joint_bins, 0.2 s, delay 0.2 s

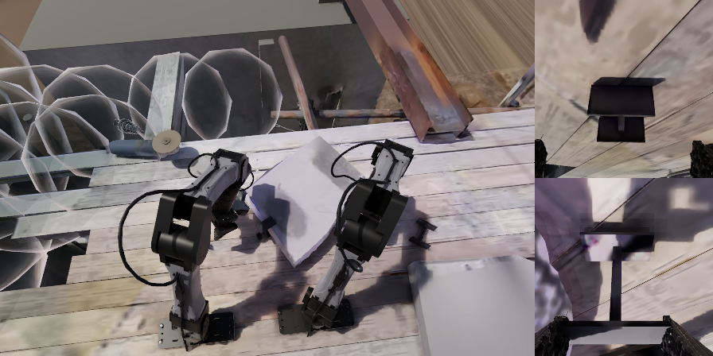R joints -36 111 86 -85 -2 5, 229 -315 86, -26 24 -93, -66 -75 0, 55. L joints -23 112 82 -84 -18 34, 266 109 77, -24 44 -87, -88 -48 0, 84. Camera -111 -38 932, 52 -4 -85, -10 -99 -2

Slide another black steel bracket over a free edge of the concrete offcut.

128 127 127 129 128 127 40 128 128 128 128 128 128 229
